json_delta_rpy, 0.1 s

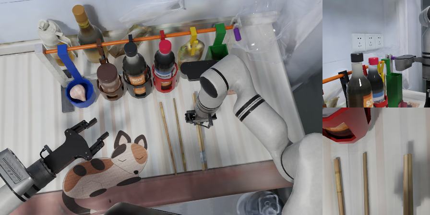R 389 -55 50, 1 2 -100, 32 -95 -1, 13. L 269 194 208, 81 -57 -13, -58 -81 -4, 39. Camera 137 6 892, 31 7 -95, 21 -98 0

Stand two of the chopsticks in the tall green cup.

{"right": {"position": {"x": 9.4, "y": -2.2, "z": 18.7}, "rotation": {"roll": 3.1, "pitch": -4.7, "yaw": 1.3}, "grip": 0.09}}
